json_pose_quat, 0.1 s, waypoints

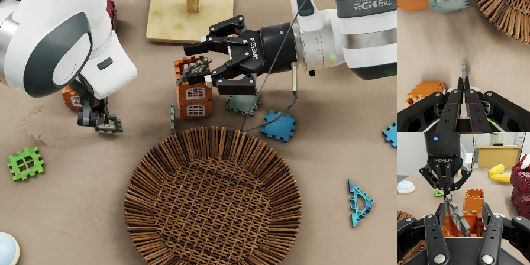R 555 35 119, -13 98 -18, 99 13 0, 54. L 493 179 56, 1 0 -100, -100 7 -1, 6. Camera -7 2 867, 50 2 -86, 4 -100 0
{"right": {"position": [0.555, 0.035, 0.119], "rotation": [0.483, -0.507, -0.575, -0.423], "gripper": 0.054}, "left": {"position": [0.493, 0.179, 0.056], "rotation": [0.001, -0.683, 0.730, -0.003], "gripper": 0.006}}

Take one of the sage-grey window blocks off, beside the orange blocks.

{"right": {"position": [0.556, 0.035, 0.119], "rotation": [0.484, -0.505, -0.576, -0.423]}, "left": {"position": [0.496, 0.177, 0.057], "rotation": [0.006, -0.683, 0.731, -0.006], "gripper": 0.000}}
